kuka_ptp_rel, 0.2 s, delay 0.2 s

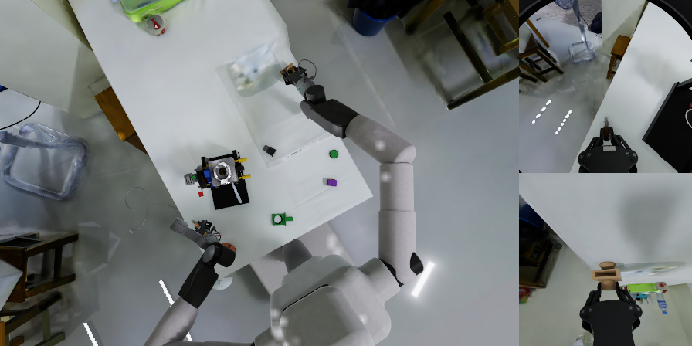R joints 83 37 -126 -50 -53 -11 16, 679 -380 58, 69 -12 -71, 18 98 0, 32. L joints -51 57 93 -117 -114 -9 71, 375 246 16, 47 19 -87, 37 -93 0, 14. Camera 352 -34 1318, 5 -2 -100, -55 -84 -1

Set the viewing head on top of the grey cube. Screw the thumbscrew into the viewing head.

R: PTP_REL {A1 4.41, A2 3.00, A3 0.03, A4 -6.30, A5 -0.43, A6 -1.45, A7 2.84}
R: GRIP(0.0)
L: GRIP(0.0)
